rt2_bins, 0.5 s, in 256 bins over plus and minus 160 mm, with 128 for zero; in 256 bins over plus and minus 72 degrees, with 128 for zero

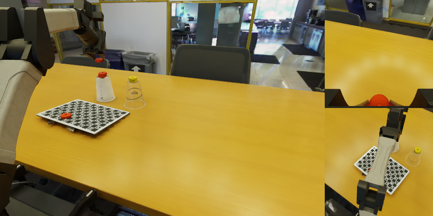R 611 217 192, 80 31 -52, 35 -94 -2, 35. Camera -82 -365 377, 83 34 -45, 38 -93 0

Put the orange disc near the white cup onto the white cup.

0 128 130 107 127 131 129 143
